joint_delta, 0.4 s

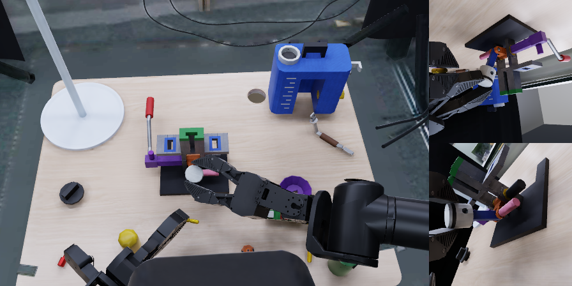R joints -59 -59 88 -126 141 -20 15, 441 17 121, 56 74 -37, -81 39 -45, 38. L joints 18 53 -42 -134 101 -22 3, 352 51 108, 75 -63 -20, 6 -23 97, 7. Camera 19 0 906, 54 -3 -84, -5 -100 0

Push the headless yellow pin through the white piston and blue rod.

R500500500500500500500462 L498458579484677467532493
